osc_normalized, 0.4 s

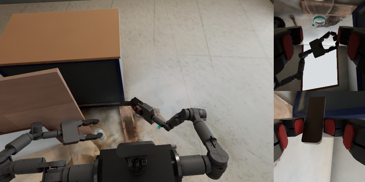R 645 2 233, 74 57 -35, 35 13 93, 22. L 382 299 301, 24 -83 -51, 97 25 5, 106. Camera -98 4 1619, 53 -3 -85, -7 -100 -1

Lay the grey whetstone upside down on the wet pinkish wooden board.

[-0.017, 0.039, -0.540, 0.616, 0.801, -0.703, 0.75, 0.000, 0.000, 0.000, 0.000, 0.000, 0.000, -1.00]
